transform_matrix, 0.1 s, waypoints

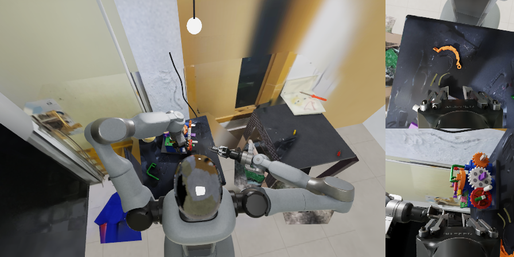R 361 -104 195, 46 88 -13, 7 -18 -98, 28. L 367 49 147, -8 -10 -99, -32 94 -7, 31. Camera -173 16 1247, 54 -3 -84, -8 -100 -2
right matrix: 0.887 0.069 0.456 0.361 -0.438 -0.184 0.880 -0.104 0.145 -0.980 -0.133 0.195; gripper: 0.028
left matrix: -0.944 -0.320 -0.083 0.367 -0.311 0.945 -0.101 0.049 0.110 -0.070 -0.991 0.147; gripper: 0.031

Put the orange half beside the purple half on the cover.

right matrix: 0.890 0.081 0.449 0.361 -0.431 -0.177 0.885 -0.104 0.151 -0.981 -0.122 0.195
left matrix: -0.985 -0.157 -0.070 0.335 -0.152 0.986 -0.072 0.033 0.080 -0.060 -0.995 0.130; gripper: 0.032
